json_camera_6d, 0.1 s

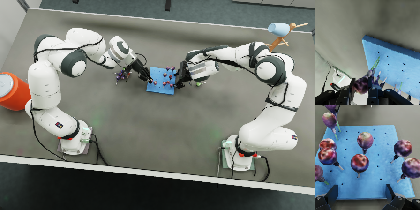R 117 -179 1327, -67 15 73, 16 -93 33, 84. L -47 -166 1246, 64 68 35, 21 -60 77, 26. Camera 1206, 2 -34 -94
{"right": {"position": [0.117, -0.179, 1.327], "rotation": [-0.724, -0.337, -0.602, 0.156, -0.930, 0.333], "gripper": 0.084}, "left": {"position": [-0.047, -0.166, 1.246], "rotation": [-0.737, 0.418, 0.531, 0.215, -0.599, 0.771], "gripper": 0.026}}

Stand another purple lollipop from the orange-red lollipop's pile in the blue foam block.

{"right": {"position": [0.116, -0.172, 1.345], "rotation": [-0.726, -0.337, -0.600, 0.150, -0.928, 0.340], "gripper": 0.085}, "left": {"position": [-0.053, -0.163, 1.244], "rotation": [-0.753, 0.415, 0.511, 0.202, -0.593, 0.779], "gripper": 0.000}}
